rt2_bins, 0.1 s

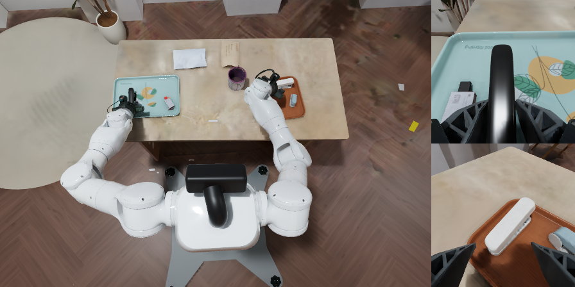R 607 -292 71, 55 -51 -67, -68 -73 0, 65. L 546 424 20, 75 3 -66, 5 -100 0, 29. Camera -39 -3 1189, 30 0 -95, -1 -100 -1

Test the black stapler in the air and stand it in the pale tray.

0 132 124 117 128 128 128 43 127 127 129 128 128 128 125
